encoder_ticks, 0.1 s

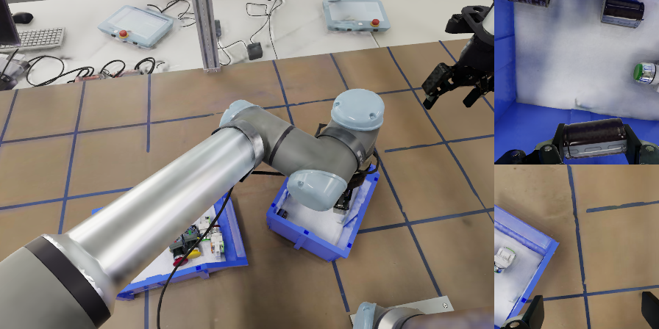R joints 61 -88 91 -89 -92 -23, 486 -498 297, -10 2 -99, -10 -100 -1, 88. L joints -136 -123 -77 -66 78 -106, 369 -271 138, -11 -18 -98, 86 -51 -1, 54. Camera 152 2 772, 48 -8 -87, -17 -99 0
2744,1048,3088,1035,1007,1784,88,504,645,1170,1293,2941,845,54

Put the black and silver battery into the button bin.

2744,1048,3088,1035,1007,1784,88,504,647,1174,1288,2943,847,14
